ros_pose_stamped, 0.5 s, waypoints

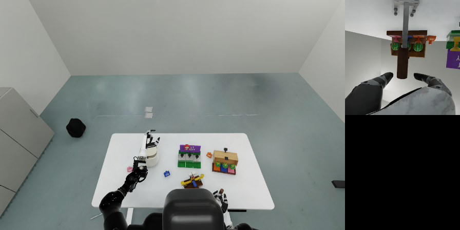R 253 -245 81, 86 -44 -26, 45 89 -5, 36, tips -25 132 202, -32 183 214, -39 127 163, -60 130 156, -81 134 150. L 576 139 252, 41 -86 30, 79 50 37, 50, tips 28 107 189, 29 190 199, 37 127 148, 58 132 141, 79 136 135. Camera -72 22 1126, 69 1 -73, -2 -100 -3
right_pose: {position: {x: 0.2529, y: -0.2451, z: 0.0808}, orientation: {x: 0.169, y: 0.776, z: -0.158, w: 0.587}}
right_gripper: {position: 0.0356}
right_thumb: {thumb_x: -0.0252, thumb_y: 0.1317, thumb_z: 0.2021}
right_index: {index_x: -0.0318, index_y: 0.1829, index_z: 0.2138}
right_middle: {middle_x: -0.0389, middle_y: 0.1275, middle_z: 0.1630}
right_ring: {ring_x: -0.0602, ring_y: 0.1302, ring_z: 0.1560}
right_little: {little_x: -0.0815, little_y: 0.1337, little_z: 0.1501}
left_pose: {position: {x: 0.5761, y: 0.1387, z: 0.2519}, orientation: {x: 0.409, y: 0.429, z: -0.291, w: 0.751}}
left_gripper: {position: 0.0499}
left_thumb: {thumb_x: 0.0279, thumb_y: 0.1065, thumb_z: 0.1893}
left_index: {index_x: 0.0289, index_y: 0.1905, index_z: 0.1989}
left_middle: {middle_x: 0.0369, middle_y: 0.1269, middle_z: 0.1481}
left_ring: {ring_x: 0.0584, ring_y: 0.1319, ring_z: 0.1414}
left_little: {little_x: 0.0795, little_y: 0.1359, little_z: 0.1348}

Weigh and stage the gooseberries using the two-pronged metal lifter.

right_pose: {position: {x: 0.2674, y: -0.2526, z: 0.0771}, orientation: {x: 0.166, y: 0.776, z: -0.156, w: 0.588}}
right_gripper: {position: 0.0000}
right_thumb: {thumb_x: -0.0248, thumb_y: 0.1365, thumb_z: 0.1998}
right_index: {index_x: -0.0324, index_y: 0.1733, index_z: 0.2139}
left_pose: {position: {x: 0.5761, y: 0.1387, z: 0.2521}, orientation: {x: 0.410, y: 0.429, z: -0.291, w: 0.751}}
left_gripper: {position: 0.0537}
left_thumb: {thumb_x: 0.0279, thumb_y: 0.1069, thumb_z: 0.1893}
